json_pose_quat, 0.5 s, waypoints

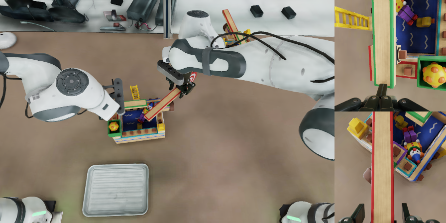R 498 -37 139, -19 16 -97, 68 74 -2, 57. L 403 246 175, 32 6 -94, -94 -13 -33, 0. Camera 11 -1 904, 45 0 -89, 2 -100 1
{"right": {"position": [0.498, -0.037, 0.139], "rotation": [0.119, -0.361, -0.924, -0.038], "gripper": 0.057}, "left": {"position": [0.403, 0.246, 0.175], "rotation": [0.132, -0.745, 0.646, -0.102], "gripper": 0.000}}

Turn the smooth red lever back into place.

{"right": {"position": [0.497, -0.035, 0.138], "rotation": [0.118, -0.368, -0.921, -0.045], "gripper": 0.058}, "left": {"position": [0.405, 0.248, 0.170], "rotation": [0.133, -0.749, 0.640, -0.110]}}
